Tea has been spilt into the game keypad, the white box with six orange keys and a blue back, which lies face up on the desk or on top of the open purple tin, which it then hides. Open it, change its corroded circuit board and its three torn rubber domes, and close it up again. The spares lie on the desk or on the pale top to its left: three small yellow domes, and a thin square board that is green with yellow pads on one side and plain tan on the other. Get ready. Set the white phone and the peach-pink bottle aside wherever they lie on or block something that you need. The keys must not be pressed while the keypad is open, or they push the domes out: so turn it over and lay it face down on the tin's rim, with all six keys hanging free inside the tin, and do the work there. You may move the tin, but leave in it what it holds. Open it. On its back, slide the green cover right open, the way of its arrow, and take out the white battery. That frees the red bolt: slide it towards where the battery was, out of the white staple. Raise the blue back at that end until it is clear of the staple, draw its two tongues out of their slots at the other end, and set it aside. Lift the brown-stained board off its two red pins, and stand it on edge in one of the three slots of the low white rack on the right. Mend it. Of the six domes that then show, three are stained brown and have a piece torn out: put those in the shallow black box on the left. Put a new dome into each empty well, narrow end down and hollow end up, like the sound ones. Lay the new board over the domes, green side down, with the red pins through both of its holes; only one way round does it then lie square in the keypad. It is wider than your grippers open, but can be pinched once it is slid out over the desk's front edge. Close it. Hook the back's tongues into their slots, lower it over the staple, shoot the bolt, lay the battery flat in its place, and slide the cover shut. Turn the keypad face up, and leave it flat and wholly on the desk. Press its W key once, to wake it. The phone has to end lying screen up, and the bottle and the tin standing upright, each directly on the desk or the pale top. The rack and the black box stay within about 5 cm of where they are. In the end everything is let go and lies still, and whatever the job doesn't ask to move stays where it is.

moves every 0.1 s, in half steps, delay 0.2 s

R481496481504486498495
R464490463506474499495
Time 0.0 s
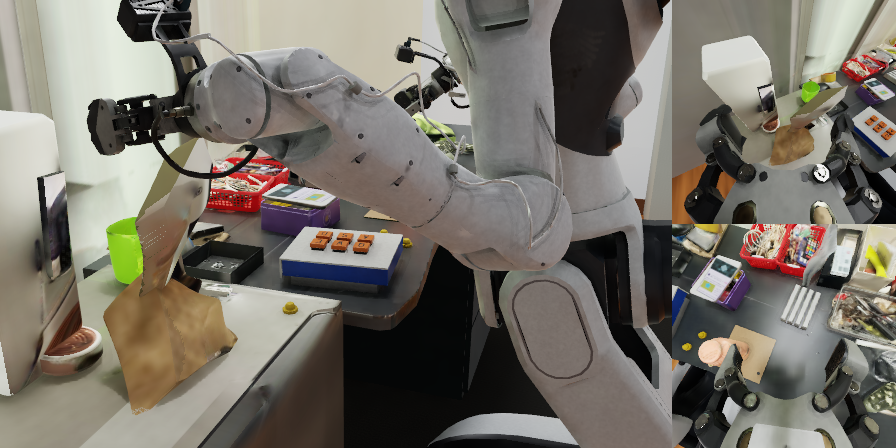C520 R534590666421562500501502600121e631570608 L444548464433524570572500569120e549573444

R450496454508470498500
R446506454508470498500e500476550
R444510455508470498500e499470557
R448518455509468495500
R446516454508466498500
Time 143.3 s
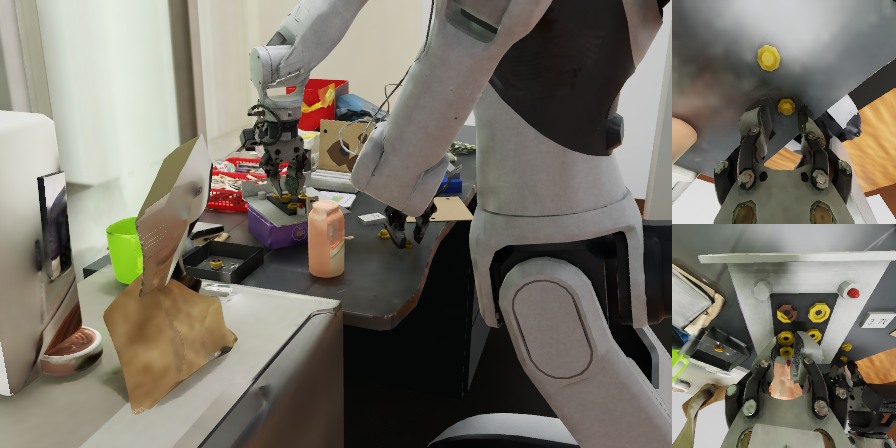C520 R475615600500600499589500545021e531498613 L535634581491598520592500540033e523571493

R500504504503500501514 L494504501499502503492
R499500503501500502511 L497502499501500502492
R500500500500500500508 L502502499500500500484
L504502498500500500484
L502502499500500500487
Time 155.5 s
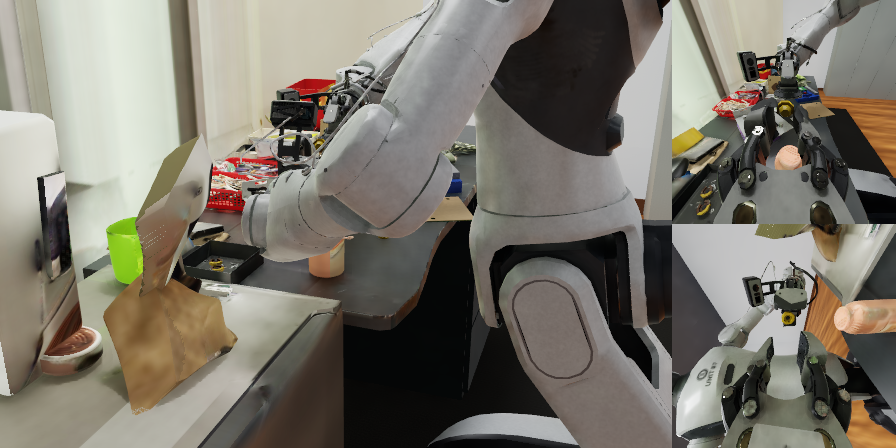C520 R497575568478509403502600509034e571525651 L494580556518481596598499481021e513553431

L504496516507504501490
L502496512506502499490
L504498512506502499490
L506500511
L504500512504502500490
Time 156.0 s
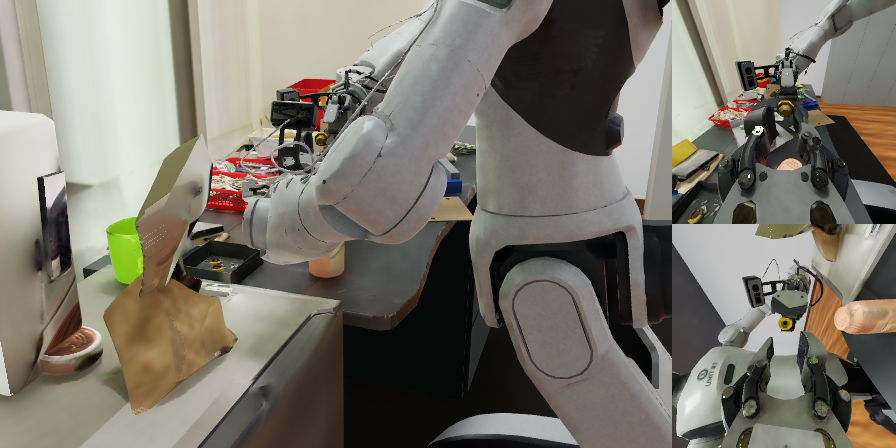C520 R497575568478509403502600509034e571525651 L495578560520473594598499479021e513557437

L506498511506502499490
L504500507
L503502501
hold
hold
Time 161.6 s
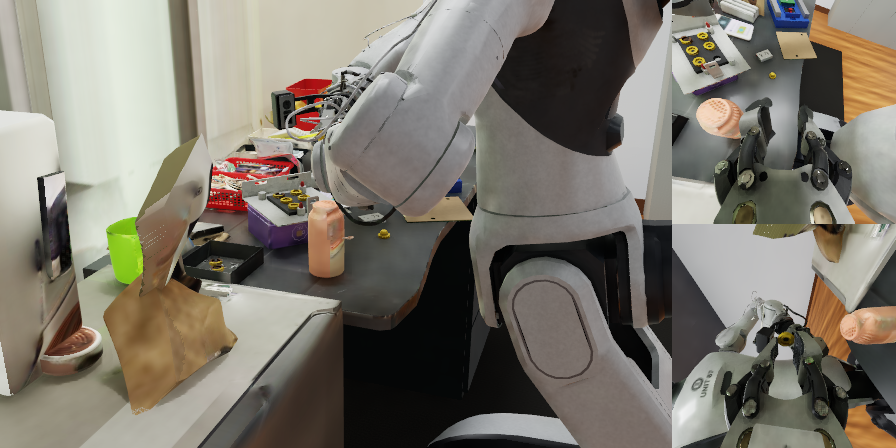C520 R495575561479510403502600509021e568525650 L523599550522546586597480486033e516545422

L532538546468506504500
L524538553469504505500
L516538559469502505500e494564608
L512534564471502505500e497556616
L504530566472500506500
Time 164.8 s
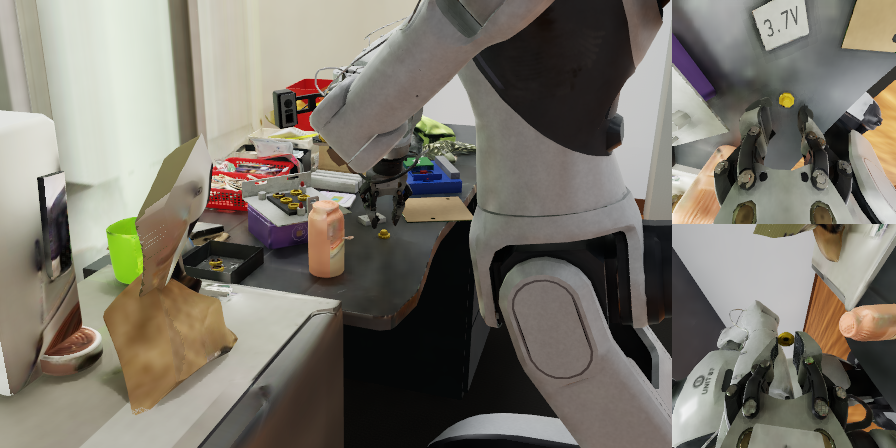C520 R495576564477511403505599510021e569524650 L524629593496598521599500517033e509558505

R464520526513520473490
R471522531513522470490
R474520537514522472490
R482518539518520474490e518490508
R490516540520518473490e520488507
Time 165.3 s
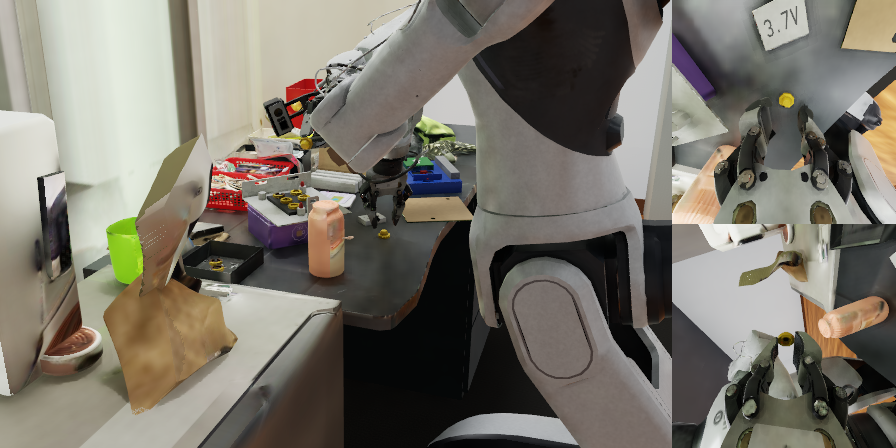C520 R486582573463533413537591519021e571520652 L524629593496598521599500517033e509558505

R494512540519516476490
R496512539522516477490
R502518538522516474490
R505518534522516474490
R505522531526514477490
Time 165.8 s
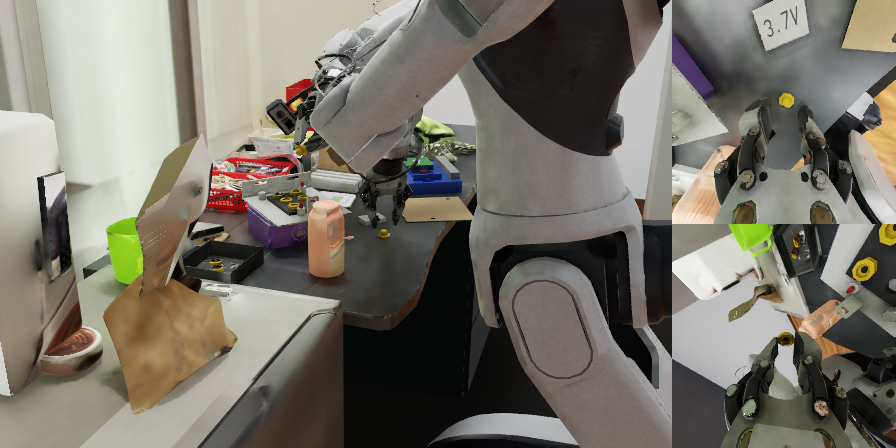C520 R484587583461556427559576527021e574516654 L524629593496598521599500517033e509558505

R507524526527510479490
R509528520529508478490
R508530519529506478490e472498490
R507530512529506478490e466500487
R503532510529508478490
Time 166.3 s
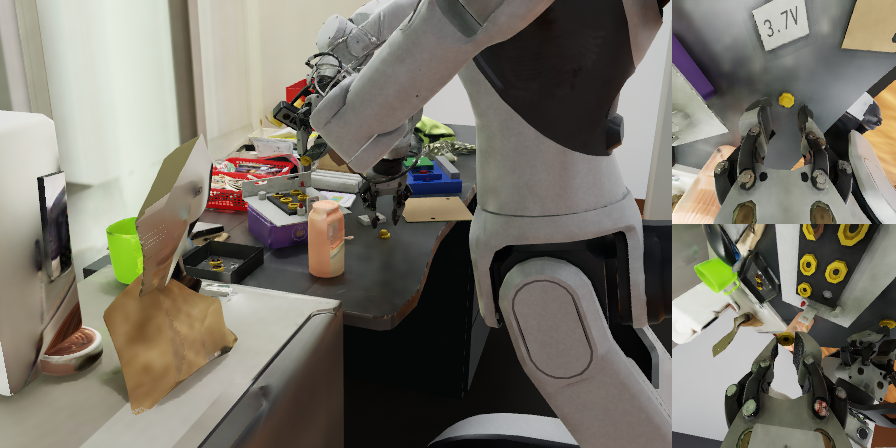C520 R486595591469580449578552535021e571511652 L524629593496598521599500517033e509558505

R504534507530504479490
R504534507531502481490
R501520502518500488490e453472473
R502520499517498489490e453466468
R501522511523498488490
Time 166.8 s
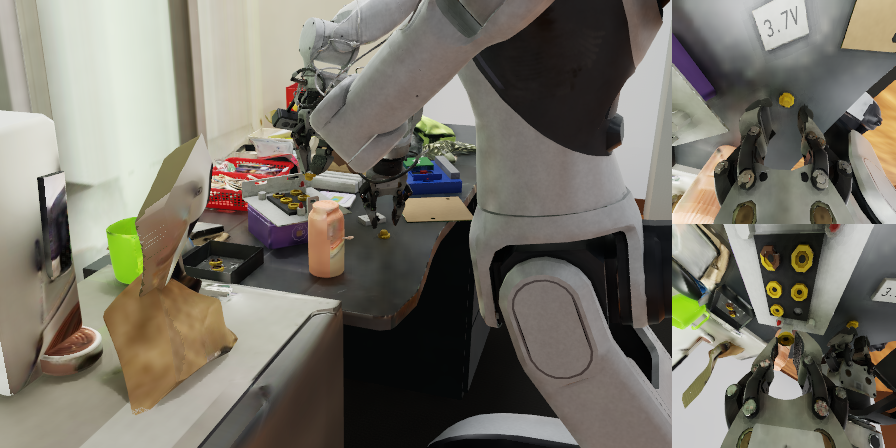C520 R488603593485595473587525541021e559509646 L524629593496598521599500517033e509558505

R502520504521498489490
R501512502512500493490e466474471
R502512499511500494490e466468466
R499512507514498492490
R499512503512498493490
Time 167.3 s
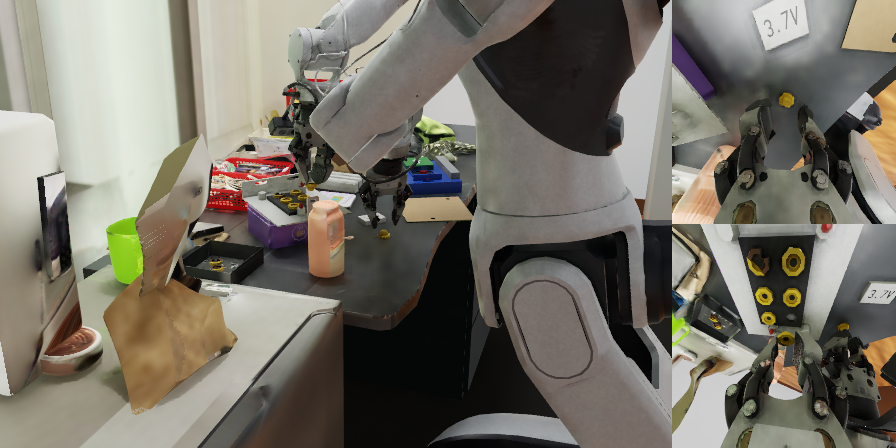C520 R488608595493599488589511544021e548504638 L524629593496598521599500517033e509558505

R499512503512500493490e467478461
R503514501511500492490e464472454
R499508507512500493490
R498504505508500498490
Re494492489
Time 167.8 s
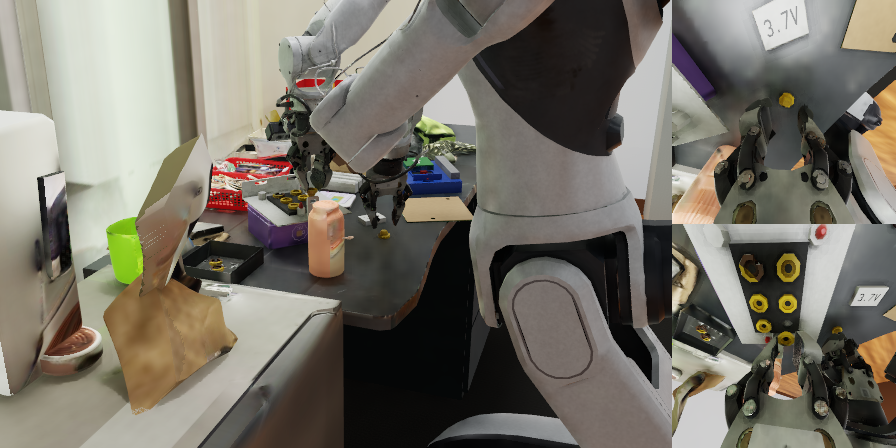C520 R488611595500600498589501545021e541499630 L524629593496598521599500517033e509558505

hold
hold
hold
hold
R502508499 L502512499502504499500
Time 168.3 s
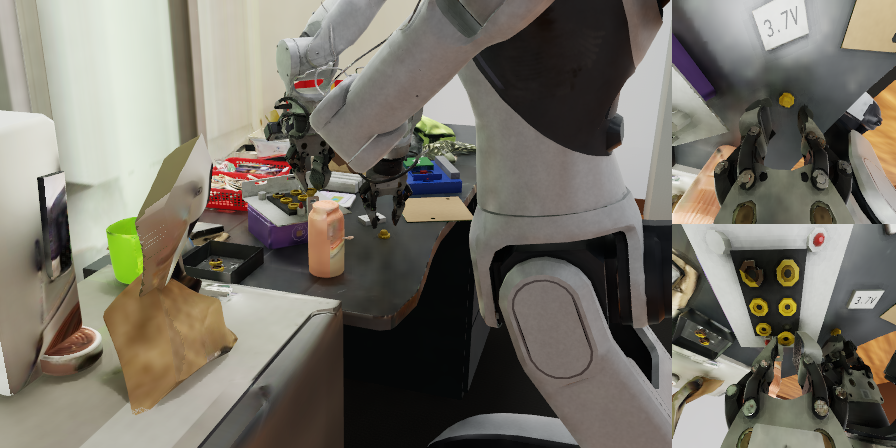C520 R488611595500600500589500545021e540498628 L524629593496598521599500517033e509558505

R504514498 L502520499502508499500
R502516499 L502524495498506501500
R501514502e486484474 L500520496498504501500
R499512503e484478470 L502514499e493492504
R498510508 L502512499e491490505
R497512506 L496510500
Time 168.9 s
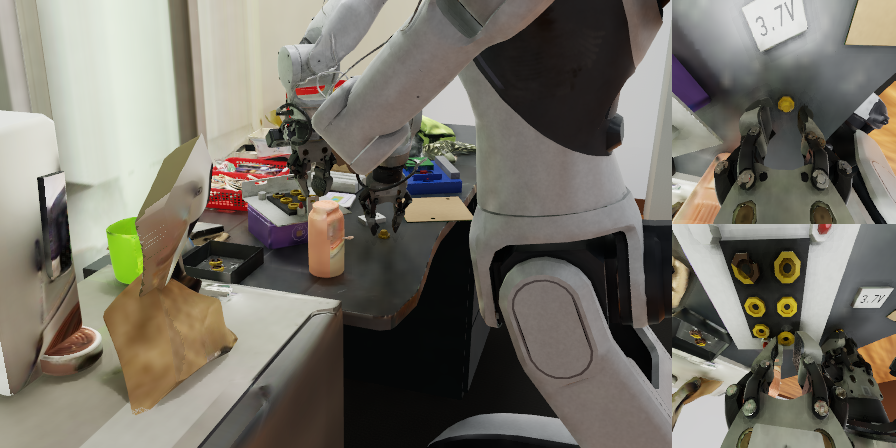C520 R488614594500600499589500545021e538498626 L525633593498598521599499513033e510558505

R500512500 L500510500
R500510500e490492481 L500508500
R498510501e488488477 L502508499
R498504505502498499514 L502506499500500500492
R498500505500500500511 L502504499500502500492
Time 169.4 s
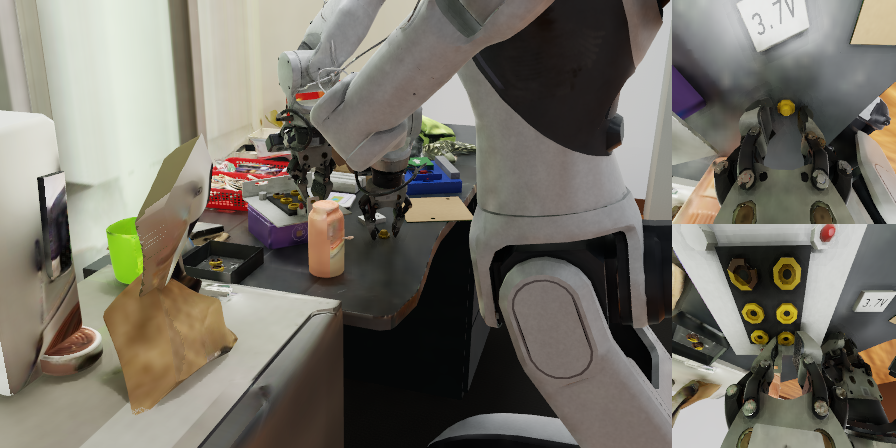C520 R488617595500600499589501545021e537497623 L524635593497598521599501513033e509557506

R499500503500500500507 L502502499500502500484
L499502498500500500484
L499502498500500500487
L499502498500500500487
L499502498500500500492
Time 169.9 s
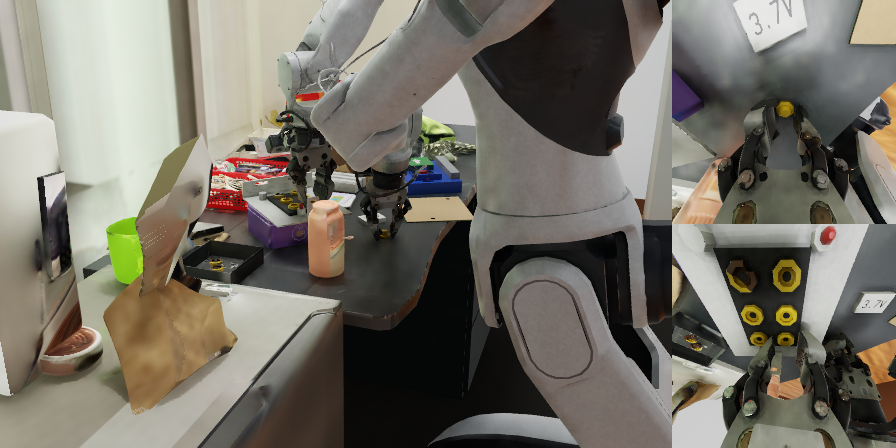C520 R488617595500600499589500545031e536497621 L525635593497598522599500512021e509557506

L499500498500500500492
L499500498500500500492
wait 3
R483486511
R468474522
R455480531
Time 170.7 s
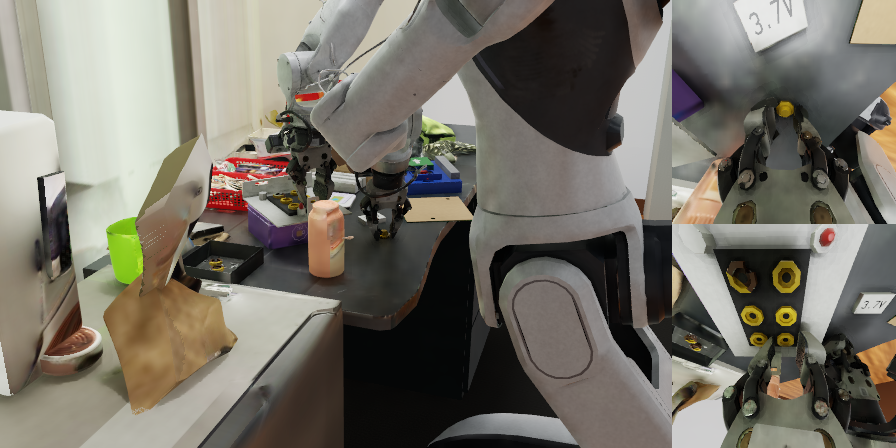C520 R488616596501600499589500546031e536497621 L525635593497598522599500512021e509557506

R454492532
R472500520e488500477
R478504519e486498474
R474502523
R470500525
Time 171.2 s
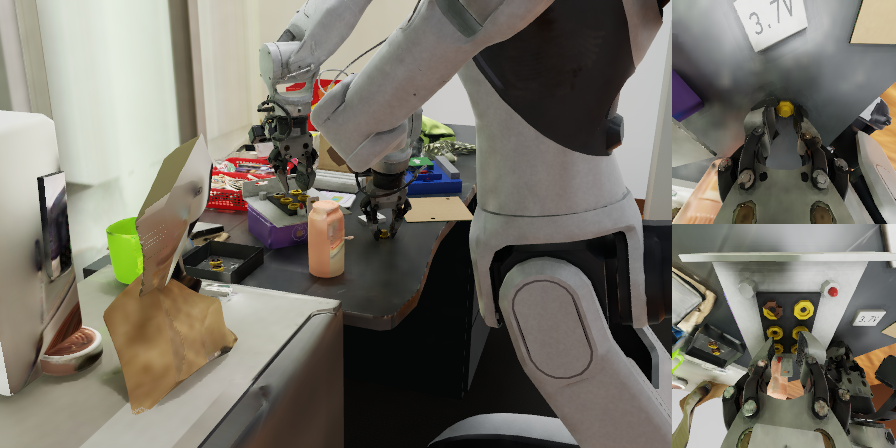C520 R479613601500600498589500545031e534497619 L525635593497598522599500512021e509557506

R484502513
R490508510
R491510509e489504479
R493512508500502500500e488502474
R491508509
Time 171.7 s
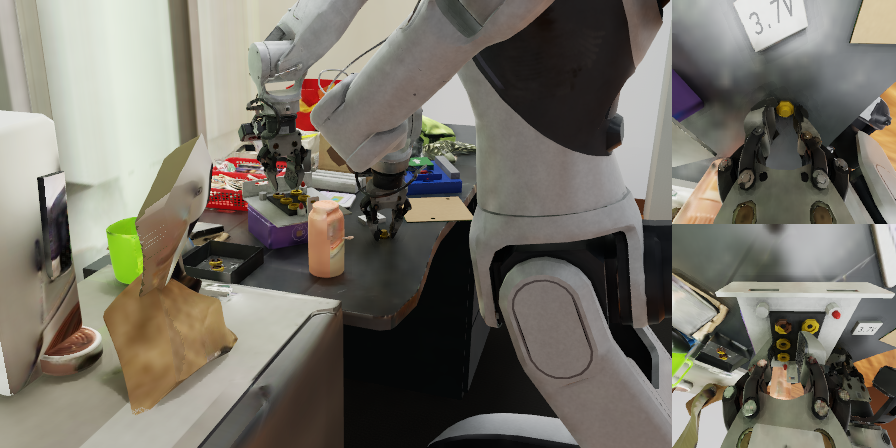C520 R473614605500600499589501545031e532499616 L525635593497598522599500512021e509557506

R491506509
R494508506
R497508504
R501508502e493502483
R503510501e492500481
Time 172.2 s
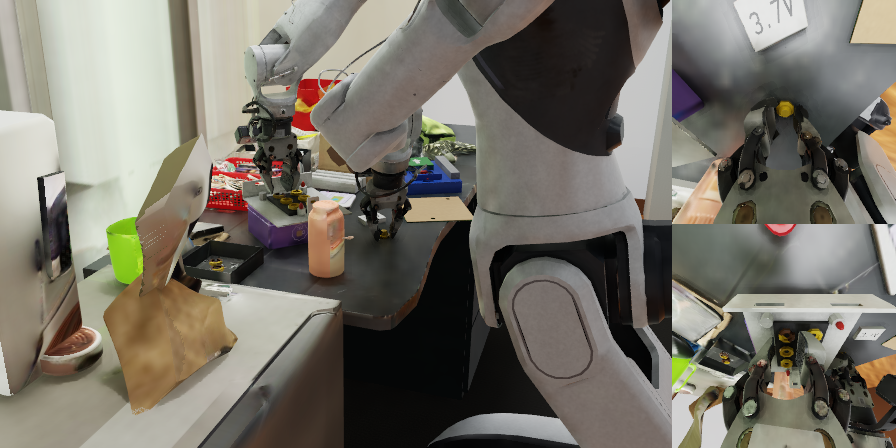C520 R471615607499600499589501545031e531500613 L525635593497598522599500512021e509557506

R502504504502500499492
R499502503502500499492
R500500500500500500484
R502502499500500500485
R504502498500500500487
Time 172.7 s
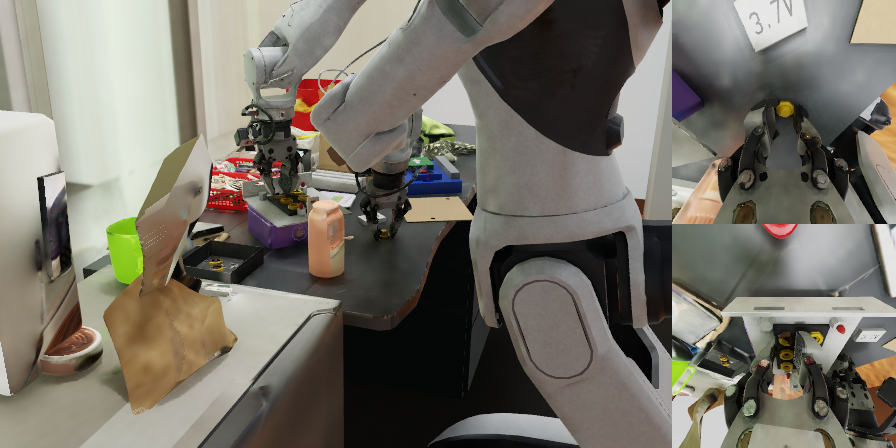C520 R471616608500600499589501545023e530500610 L525635593497598522599500512021e509557506

R502502499500500500492
R502502499499500498492
R502502499499502498492
hold
hold
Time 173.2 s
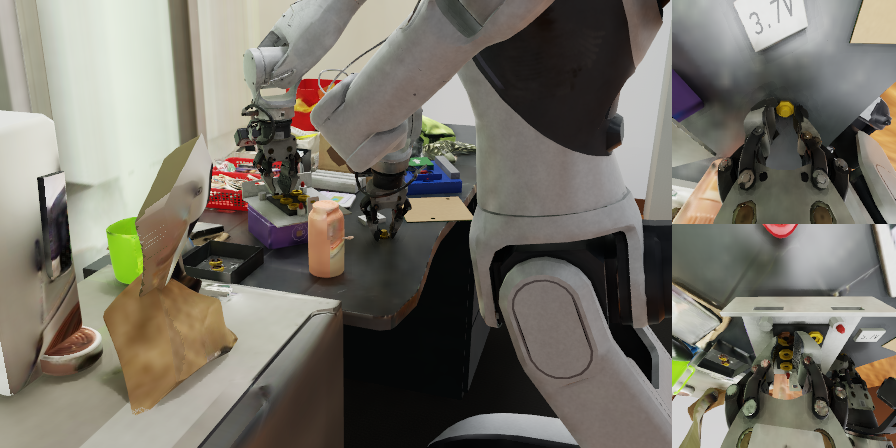C520 R471616607500600499589500545021e530500610 L525635593497598522599500512021e509557506

hold
R502488499 L500486500
R502472499 L500470500
R490452482502486508490 L493432488516502500490
R480438463504472516490 L487402471530504500490
R482450455503474514490 L481412460528504501490
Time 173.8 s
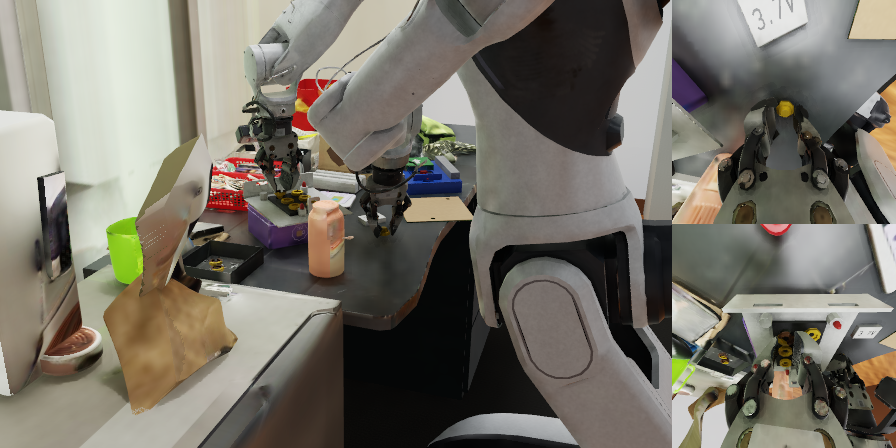C520 R471614607500600500589500546021e530498610 L524631592497597523599500512021e507557503

R484468458501482511490 L483430464523504501490
R486478462502484508490 L484440461519504501490e461480428
R488484474500488504490 L488458474513502500490e471480454
R487486471501488506490 L486460474514502501490
R483488464502486508490 L482454462516502500490
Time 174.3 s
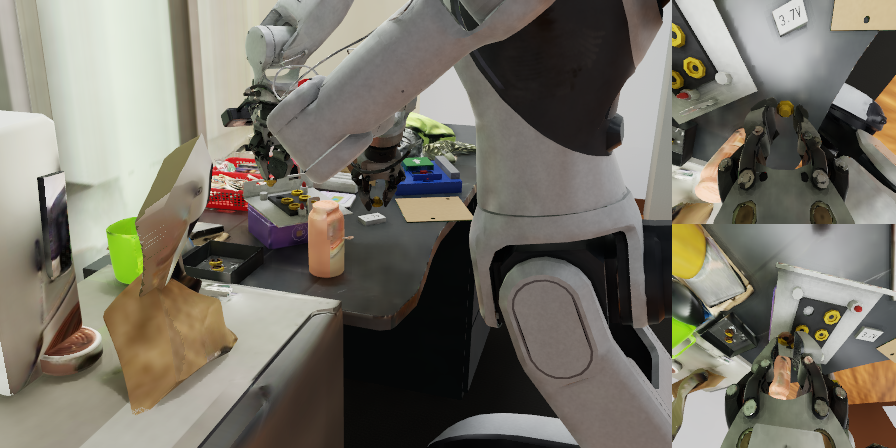C520 R468605597490599501578507562021e531489607 L520614582498591541600499509021e496554482

R483486452500484509490 L478450455519504501490
R482490455502484508490 L479452452519504501490
R482494453502484508490 L479456448518502499490
R482496453501484511490e495506496 L478456451518502499490
R482500455503484510490e496512502 L477460449518502499490
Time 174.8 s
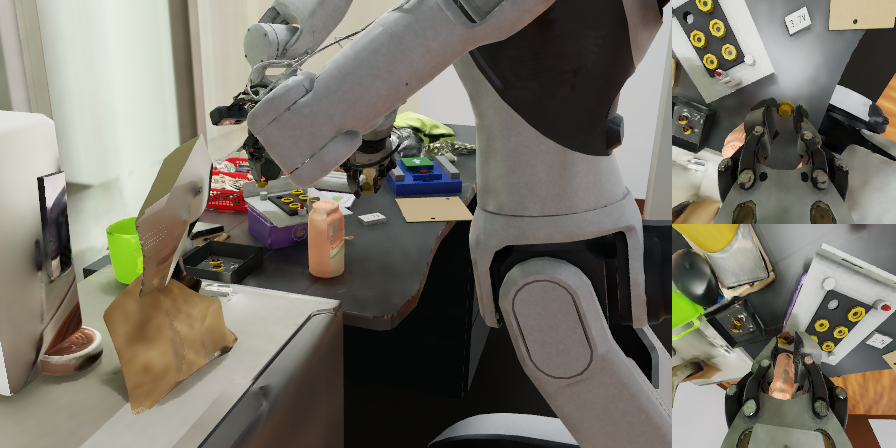C520 R464603587483599501569511572021e531487603 L514603571498584554600498506021e493550463

R488506452501484506490 L475462445519502501490
R485506451499484507490 L474466444517502502490e532470403
R482508455500484509490 L473470442516502500490e539466404
R482510455502484508490 L470474441518502499490
R483512457502484508490e492526498 L468478440518502499490
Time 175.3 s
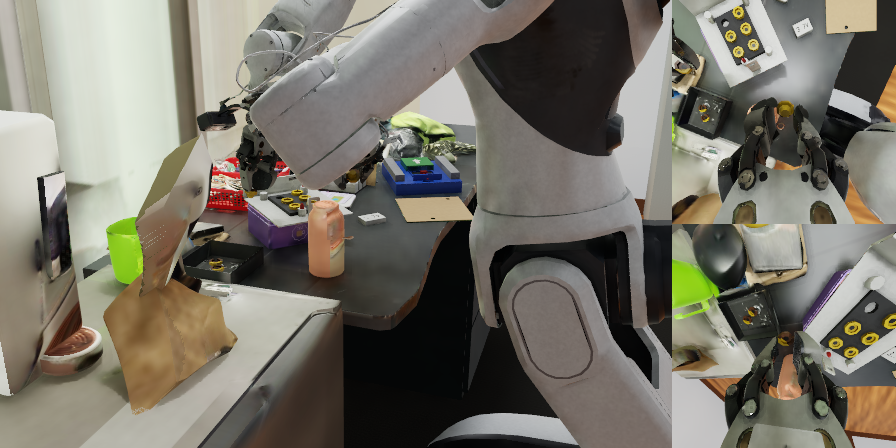C520 R460605575475597499555515582021e529491600 L507593555499573568600498503021e498540436

R482516458500484509490e491532505 L468484440516502500490
R486520457499486507490 L467488438516502500490
R486520457500486509490 L468490437516502500490
R484522458500484509490 L463500436517500502490
R487526464502484508490e492540498 L463508436519500501490
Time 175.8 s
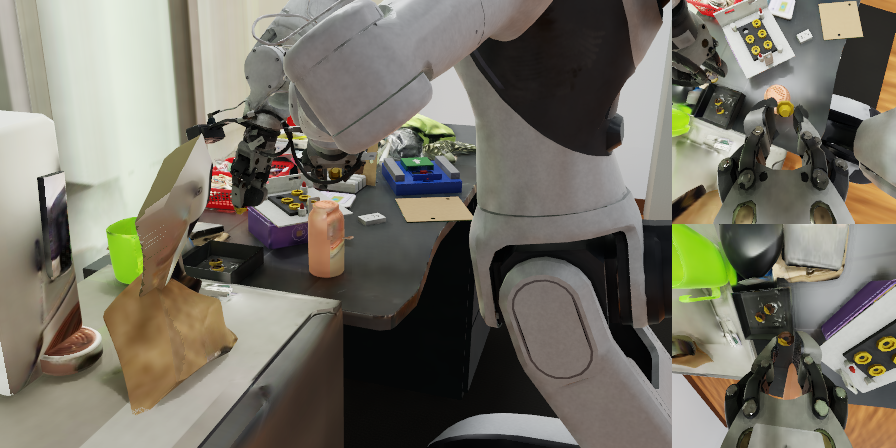C520 R456609564468595496541518590021e527497597 L499588540502561579600498499021e508525417

R487528468502484508490e494544501 L463514436515500499490
R489540463500480509490 L464524442515502499490
R487546468502478512490 L467530452516502500490
R496536480502484508490e498542501 L477528467511500499490
R498526496e500536513 L487530489511500499490
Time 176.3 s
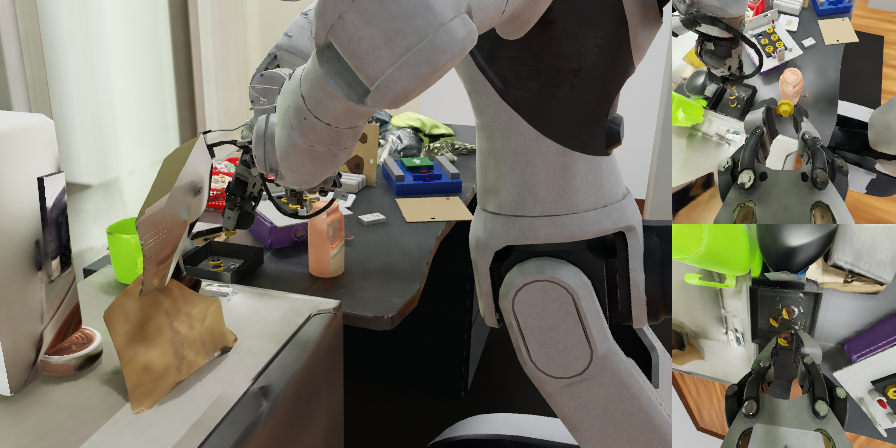C520 R453618554460591491522519596021e525506595 L490592526503546589600499497021e514516411

R497518499 L490530503513502500490
R498518501 L494532506511502499490
R496514500 L494524506509500500490
R498508501 L498514505506500499490
R498508501e502520512 L499506503e505516502
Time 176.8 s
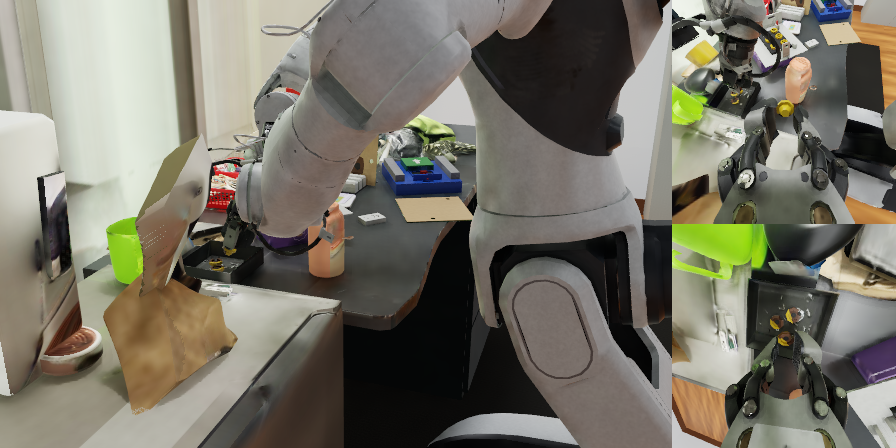C520 R452624554459591491519519596021e525513595 L487599524504538592600500496021e513521412

R496510502e503524514 Le506512499
R500512500
R498510501 L502500504
R496510502 L502498504
R496510502
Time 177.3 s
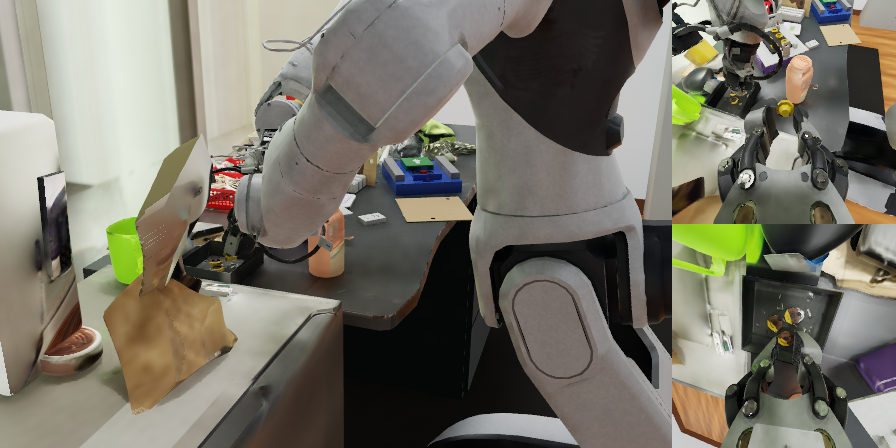C520 R453626554459591490519519596021e525517596 L487600524504538593600499496021e513523413

R498506501
R498500501500500500515e503512510
R496498502500500500515e503510510
R497498499499502498511
R497498499
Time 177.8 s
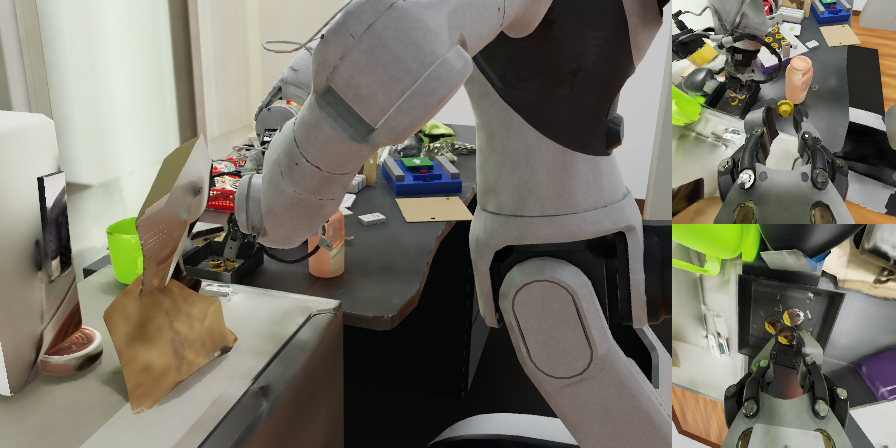C520 R453628554459591490519519596032e525519597 L487600525504537593600499496021e513524413

R497496499
R497498504
R497498504
hold
hold
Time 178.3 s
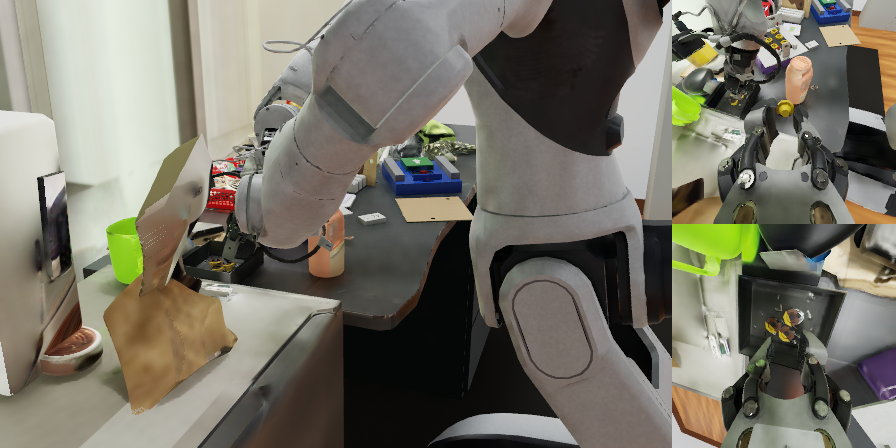C520 R452628554460591491519518596034e526519597 L487599525504537593600499496021e513524413

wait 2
R500470500
R500440500
R496454497
R512466501483496502500e512484552
R531466506468492499500e525484589
R537456519463494499500
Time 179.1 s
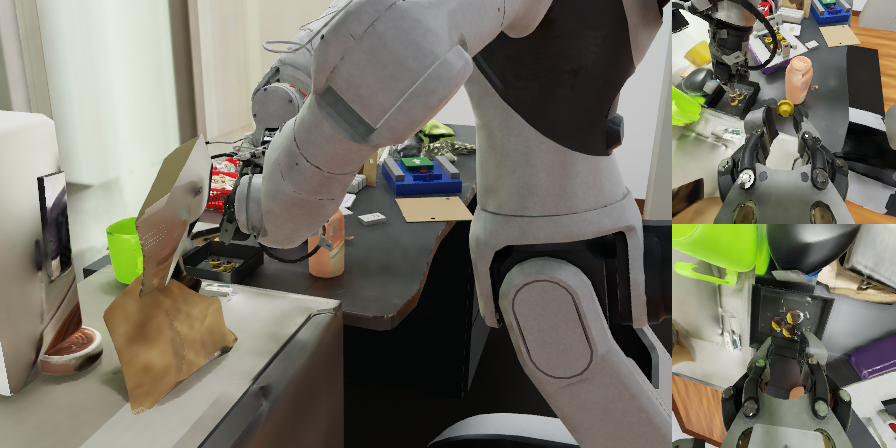C520 R452620554459590488518521596034e526513601 L487599525504537593600499496021e513524413

R542452518463494499500
R548452517462492498500
R549450519463492499500
R550450521463492499500
R552452520465492498500
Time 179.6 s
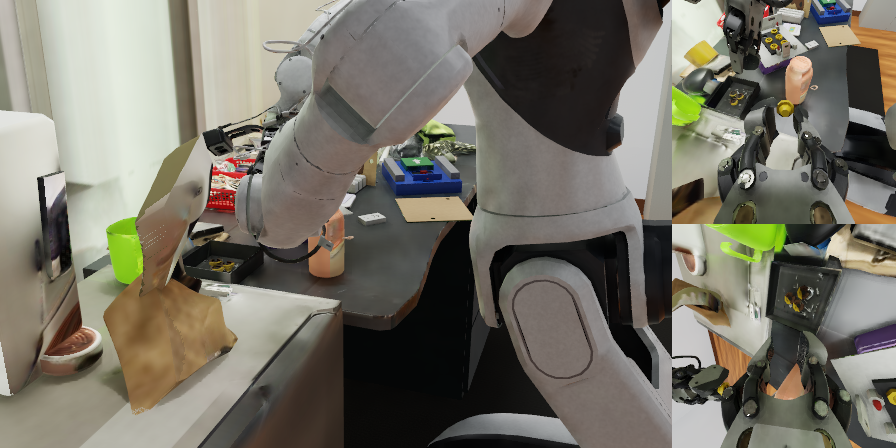C520 R462608557461581456512551585034e536509624 L487599525504537593600499496021e513524413

R550454521465494498500e562514569
R553452519463492499500e566520564
R531474511477496499500
R531474511478496498500
R544458510468492499500
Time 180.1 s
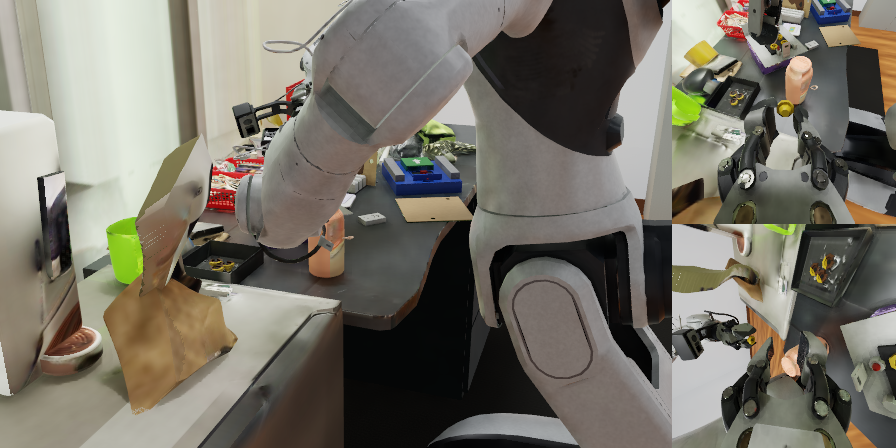C520 R475596562466563431506575566034e550510641 L487599525504537593600499496021e513524413

R528476514478498498500
R531476511478498498500 L505478518515504499490
R546458509468492499500 L510456535532508496490
R551458518463492499500 L510460547532508496490
R550458516463494499500e549534523 L509468554528506496490
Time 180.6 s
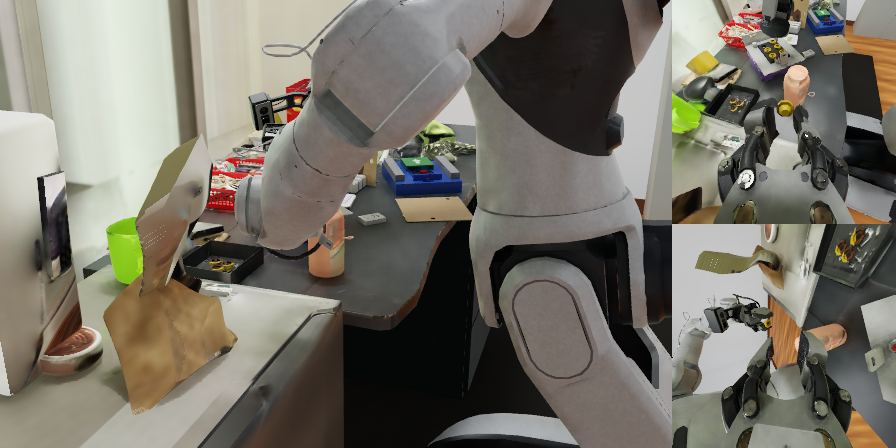C520 R485586566471543414503590544034e560513647 L489594529508525596600499492021e513527415

R546462514464494497500e544536517 L512466560528506496490
R544460510462494498500 L512466560528506496490
R529476503470494500500 L511470562527506495490
R516492496479496500500 L511470562527508495490
R506500494490498499500 L506484536515504499490
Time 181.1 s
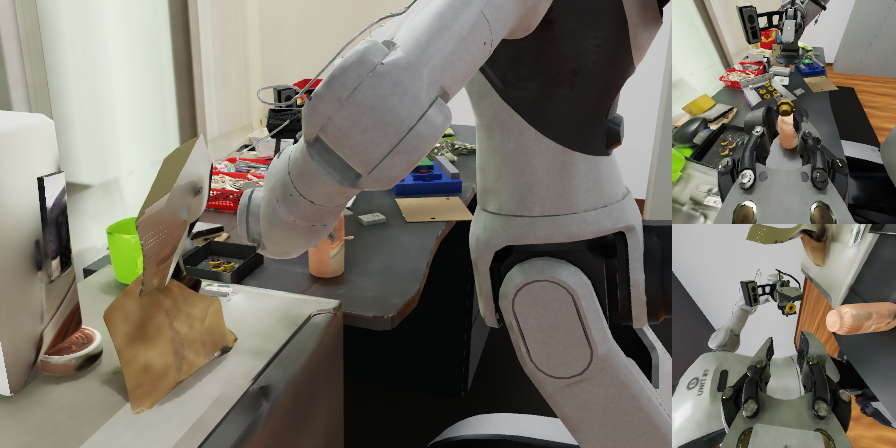C520 R496576569478513403501599513034e569520651 L492585544514499599599497486021e511539422

R503502496 L503488530513502500490e504536525
L504486537517504498490e506544533
L506484540518504495490
L501494522509500500490
L502496517509502500490
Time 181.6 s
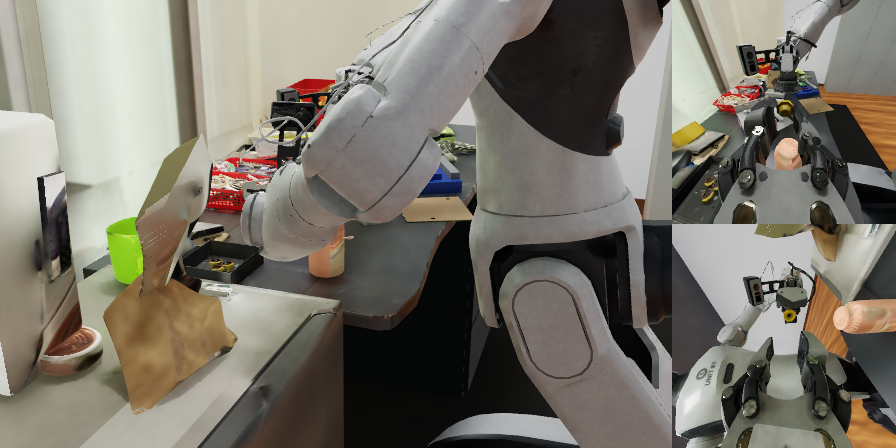C520 R497576568479509403502600509034e569522651 L494581554518484597598498481021e510548429

L501494518511502499490
L502496520508502498490
L502498517506502499490
L502498512506502499490
L501498511506502499490
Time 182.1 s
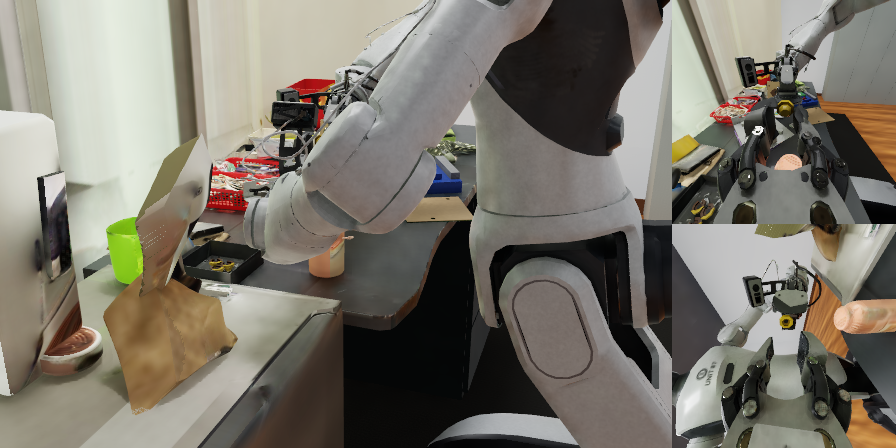C520 R497576568479509403502600509034e569522651 L495579559519475595598499480021e510553435

L501498511
L502498512504500500490
L501498511504502500490
L501502506
hold
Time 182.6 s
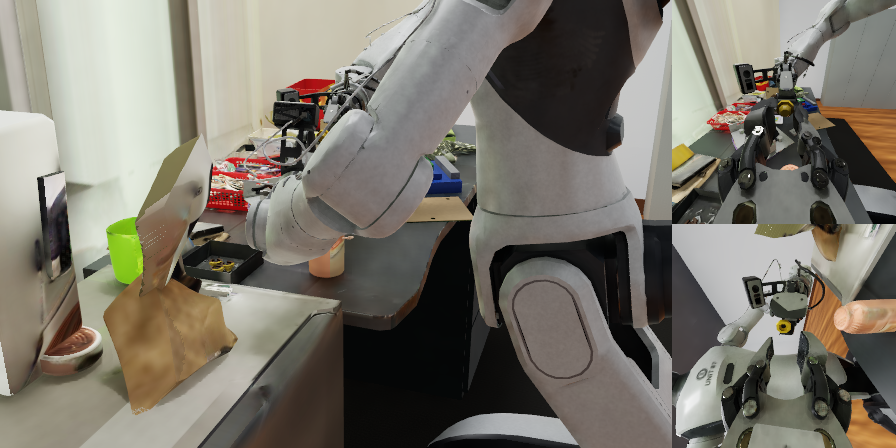C520 R497576568479509403502600509034e569522651 L496577562521470593598499478021e509556438

hold
hold
R497500490
R495498482
R498498479
R498498483
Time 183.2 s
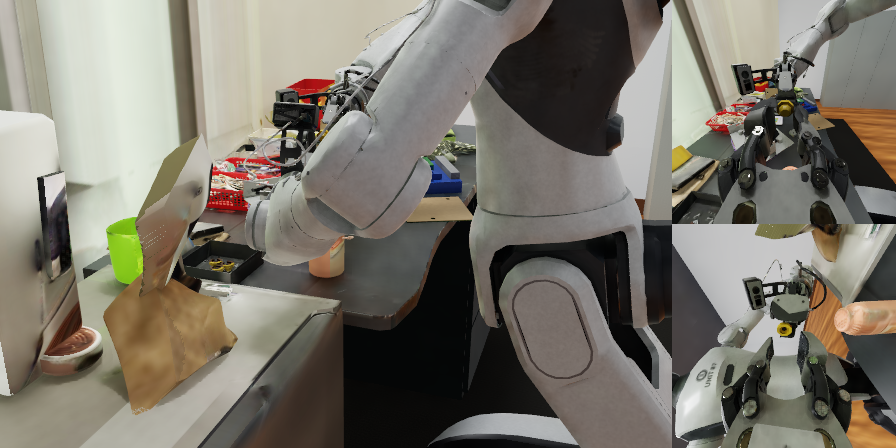C520 R496575567479509403502600509034e568522651 L496578562521470593598499478021e509556439

R499498489
R498500492
R497502490
R499502489
R500502491
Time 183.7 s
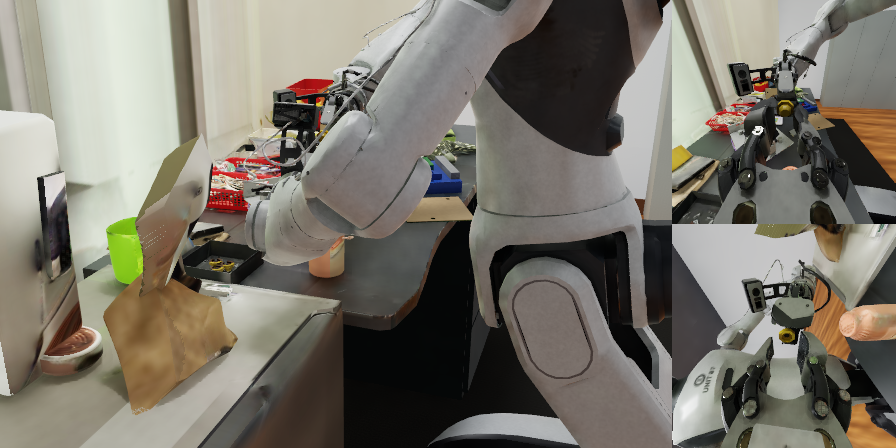C520 R496575563479509403502600509034e567522650 L496578562521470593597499478021e509556439

R501500493
R500500496500500500492
R499500498500500500492
R500500500500500500484
R500500500501500502484
